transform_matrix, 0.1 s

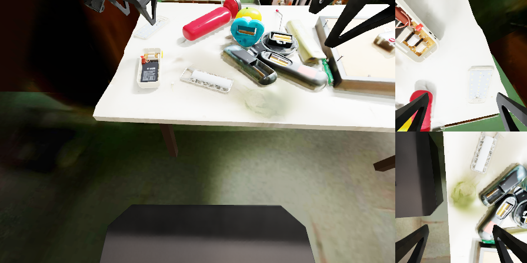R 479 -154 193, 2 27 -96, 100 -7 0, 84. L 723 185 82, 18 -11 -98, 55 84 0, 91. Base. Camera 218 26 326, 51 0 -86, 0 -100 0
right matrix: 0.070 0.997 0.024 0.479 0.960 -0.074 0.272 -0.154 0.273 0.004 -0.962 0.193; gripper: 0.084
left matrix: -0.818 0.546 0.181 0.723 0.534 0.838 -0.115 0.185 -0.214 0.003 -0.977 0.082; gripper: 0.091
base: 0.000 0.000 0.000

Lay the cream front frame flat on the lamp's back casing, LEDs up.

right matrix: 0.070 0.997 0.023 0.479 0.959 -0.074 0.273 -0.154 0.273 0.003 -0.962 0.193; gripper: 0.085
left matrix: -0.817 0.547 0.182 0.723 0.535 0.837 -0.114 0.185 -0.215 0.004 -0.977 0.082; gripper: 0.092
base: 0.009 -0.004 0.003
